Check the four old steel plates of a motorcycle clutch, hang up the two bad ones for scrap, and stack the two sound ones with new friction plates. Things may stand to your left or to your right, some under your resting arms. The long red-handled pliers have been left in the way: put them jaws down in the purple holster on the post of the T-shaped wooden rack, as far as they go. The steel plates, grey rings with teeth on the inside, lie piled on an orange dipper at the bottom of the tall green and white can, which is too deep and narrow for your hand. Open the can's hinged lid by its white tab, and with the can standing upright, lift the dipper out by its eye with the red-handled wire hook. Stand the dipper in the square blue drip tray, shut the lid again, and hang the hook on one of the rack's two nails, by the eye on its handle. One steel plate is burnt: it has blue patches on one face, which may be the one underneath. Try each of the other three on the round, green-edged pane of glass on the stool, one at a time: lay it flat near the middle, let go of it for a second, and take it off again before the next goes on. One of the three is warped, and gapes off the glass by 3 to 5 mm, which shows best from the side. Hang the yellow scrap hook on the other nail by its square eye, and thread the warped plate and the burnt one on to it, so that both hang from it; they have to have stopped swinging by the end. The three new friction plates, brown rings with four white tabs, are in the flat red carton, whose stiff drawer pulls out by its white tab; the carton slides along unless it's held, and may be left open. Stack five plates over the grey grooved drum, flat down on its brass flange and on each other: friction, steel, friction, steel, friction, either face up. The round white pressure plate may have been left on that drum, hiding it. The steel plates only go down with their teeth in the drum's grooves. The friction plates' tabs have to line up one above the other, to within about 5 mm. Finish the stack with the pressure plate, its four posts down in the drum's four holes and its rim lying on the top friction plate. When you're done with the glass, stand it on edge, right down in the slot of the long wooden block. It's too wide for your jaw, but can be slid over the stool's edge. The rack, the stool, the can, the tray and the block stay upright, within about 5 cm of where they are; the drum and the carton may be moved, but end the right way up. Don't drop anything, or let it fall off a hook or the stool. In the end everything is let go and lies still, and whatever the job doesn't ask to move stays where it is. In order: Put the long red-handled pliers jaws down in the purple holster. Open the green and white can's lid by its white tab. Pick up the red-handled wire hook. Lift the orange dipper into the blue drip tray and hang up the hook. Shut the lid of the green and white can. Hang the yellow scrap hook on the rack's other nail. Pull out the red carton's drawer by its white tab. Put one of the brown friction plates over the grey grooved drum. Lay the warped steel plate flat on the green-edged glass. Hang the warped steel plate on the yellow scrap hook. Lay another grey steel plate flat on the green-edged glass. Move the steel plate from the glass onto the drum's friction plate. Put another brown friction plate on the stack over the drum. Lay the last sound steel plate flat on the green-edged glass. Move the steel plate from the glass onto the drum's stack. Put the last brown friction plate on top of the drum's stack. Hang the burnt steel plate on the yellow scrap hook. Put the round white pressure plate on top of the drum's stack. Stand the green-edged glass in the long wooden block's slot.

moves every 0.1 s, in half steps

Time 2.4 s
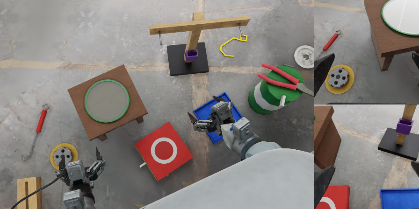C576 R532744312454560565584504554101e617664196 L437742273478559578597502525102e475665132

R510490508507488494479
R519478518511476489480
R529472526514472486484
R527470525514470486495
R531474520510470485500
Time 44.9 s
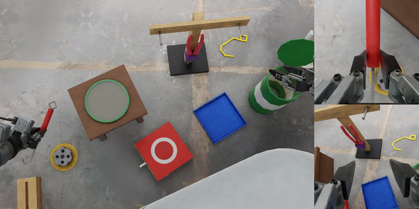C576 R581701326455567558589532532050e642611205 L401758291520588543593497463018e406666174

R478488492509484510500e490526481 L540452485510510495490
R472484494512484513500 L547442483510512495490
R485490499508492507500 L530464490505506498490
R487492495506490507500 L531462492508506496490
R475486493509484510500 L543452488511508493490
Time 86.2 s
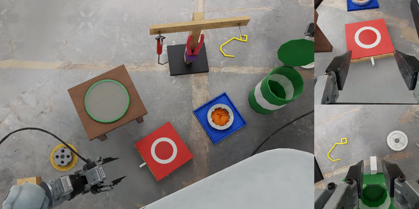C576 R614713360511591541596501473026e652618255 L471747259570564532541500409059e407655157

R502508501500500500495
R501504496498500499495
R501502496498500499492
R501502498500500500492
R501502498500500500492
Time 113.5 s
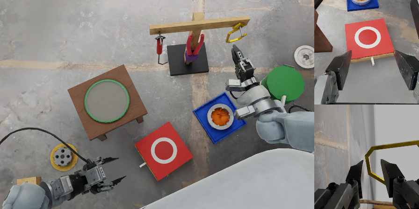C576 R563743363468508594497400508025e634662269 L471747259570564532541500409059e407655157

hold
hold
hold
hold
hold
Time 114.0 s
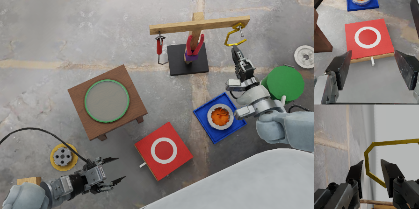C576 R563744363468508594497400508025e634662269 L471747259570564532541500409059e407655157

hold
hold
hold
hold
hold
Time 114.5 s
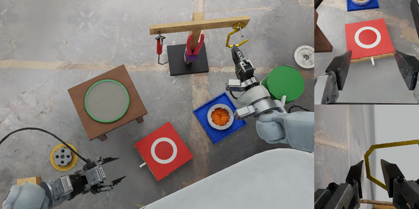C576 R563744363468508594497400508025e634662269 L471747259570564532541500409059e407655157

hold
hold
hold
hold
hold
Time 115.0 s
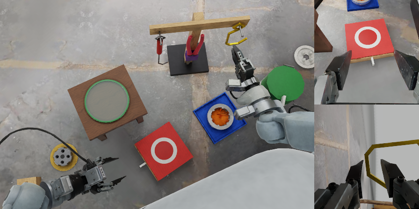C576 R563744363468508594497400508025e634662269 L471747259570564532541500409059e407655157

hold
hold
hold
hold
hold
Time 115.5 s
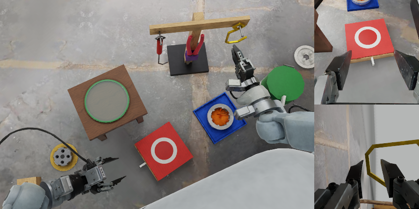C576 R563744363468508594497400508025e634662269 L471747259570564532541500409059e407655157

hold
hold
hold
hold
hold
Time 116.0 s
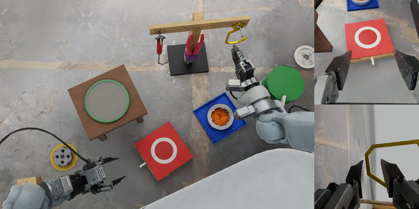C576 R563744363468508594497400508025e634662269 L471747259570564532541500409059e407655157

hold
hold
hold
hold
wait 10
R509498476 L506514502495498507500
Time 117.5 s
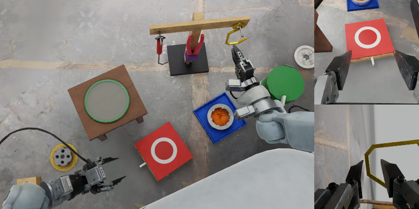C576 R563743362468508594497400508025e635662269 L470748259569566531542500409059e407655157

R516496452 L509530504493496512500
R514494445494498500500 L521538508493496512500
R508488450491498501500 L521546506490494515500
R496476466485498501495 L524554509489492519500
R485470477480500503495 L531560509490492522500
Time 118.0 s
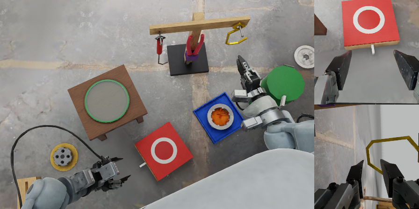C576 R566742352468515594497401514024e639655267 L473759260557577528546498411059e411662159

R481464489482498504500 L529550509491494518500
R474462490479498505500 L529550509490494515500
R474456496473498503500e522426521 L524560511490492522500
R471456498477498504500 L525554507489494517500
R471454498477498504500 L526554505489494517500
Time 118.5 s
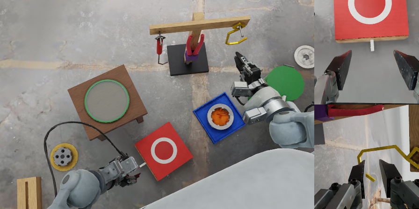C576 R562733351467533589499406534020e645639273 L480774262540588523552499415059e419675164

R471456493471498502500 L518566509487492523500
R469452497478496502500 L526556504489492517500e558554526
R462446499474496505500 L514528503495496509500e543530505
R463444497466498504500 L503510497
R454440498472496507500 L496504499
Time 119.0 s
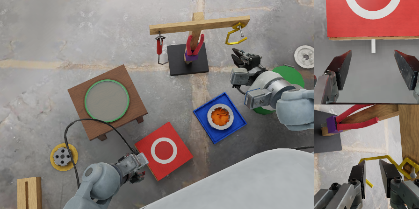C576 R557725350467556576500419559020e646618281 L482784263528594519556500417059e429684169

R452456491476496508500
R461492479485496511500 Le524508488
R461514473496498516500 Le529510485
R471546459495500513500
R475556454496502509500
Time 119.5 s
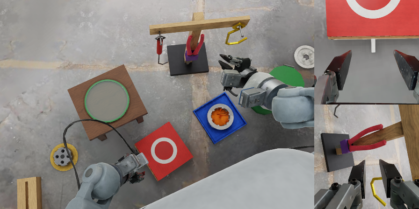C576 R546725343458560569507427568020e645619280 L482784263528594519556500417059e433685167

R481546465497502507500
R478546457489502507500 Le528508489
R472544455485504505500 Le533510485
R469542452483504504500
R467538451479504505500
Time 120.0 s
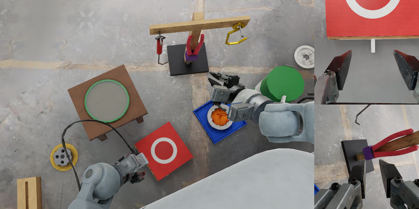C576 R540736332457565563513435575020e645634276 L482784263528594519556500417059e437686165

R463536450477504504500
R459534450477502504500 Le530508490
R458534448475502503500 Le537508488
R461534449475504503500
R460534448477504504500e486552482
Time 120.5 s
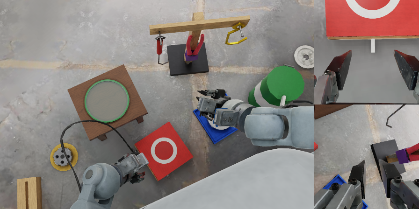C576 R530746319457576549517454587020e642645273 L482784263528594519556500417059e442687164

R461536449478502502500e483552483
R467540451477502500500 Le531506490
R468540454477502498500 Le540508490
R479524471487500500500
R481526471487498500500
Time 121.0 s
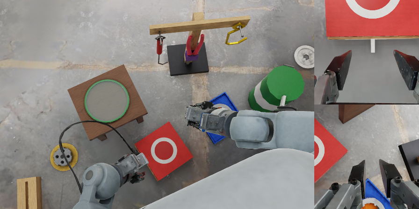C576 R523754308457583536518469593020e638656270 L482784263528594519556500417059e446688163

R477538459482498496500
R472544449481498495500 Le533506493
R480528467488498498500e481514527 Le540506491
R486530474489496496500
R481542459483496494500
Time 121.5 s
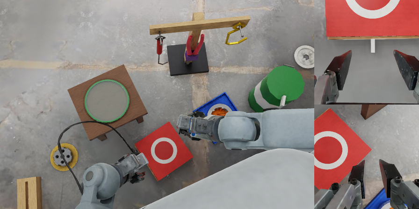C576 R518763298460589523516482597020e633661276 L482784263528594519556500417059e451689162

R478546455484494492500
R485532471489494494500 Le529504496
R488526476493496495500 Le536506496
R490526475491498496500
R488524474491496496500
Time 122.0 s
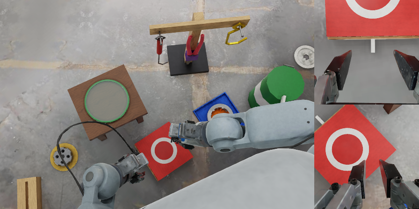C576 R513772288463592510512494599020e623664288 L482784263528594519556500417059e456690161

R493522485493498495500e477504528
R494516487495498496500 Le518502498
R495512490 Le522502498
R497510490496498499500
R496510488e481494527
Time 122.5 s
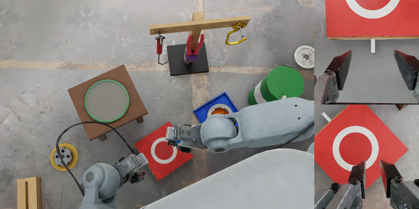C576 R512776284465594505511498599020e619665292 L482784263528594519556500417059e458690161

R496510492496498499500e479492533
R496510492
R498508495
R500504496e489494517
Re492492516
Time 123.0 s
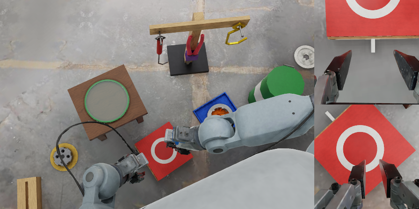C576 R511777282466594504510500600020e616664296 L482784263528594519556500417059e458690161

hold
hold
hold
R499518502 L504512501500500500488
R499538502 L507526503500500500488
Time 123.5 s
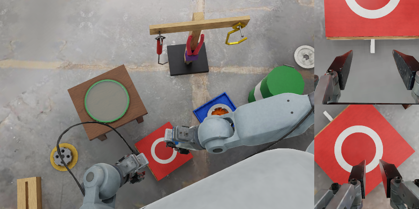C576 R510779283465594504510499600020e615664297 L483785263528594519556500417053e459690161

R505554498 L509538504500500500474
R508556495e472512513 L509540505500500500480
R508544495e473506520 L507530503500500500487
R505526504 L504528501
R503516503 L501528503
